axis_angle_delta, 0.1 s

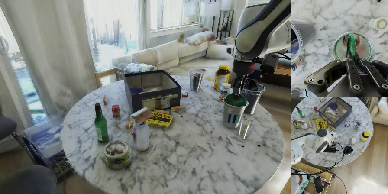R 412 -202 145, 2 -10 -100, -23 97 -10, 8. Camera 121 506 497, 70 -54 -46, -62 -79 -2

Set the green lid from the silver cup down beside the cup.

position: 0.0 0.1 1.5; rotation: -0.09 -0.99 0.08 0.4; gripper: 0.0
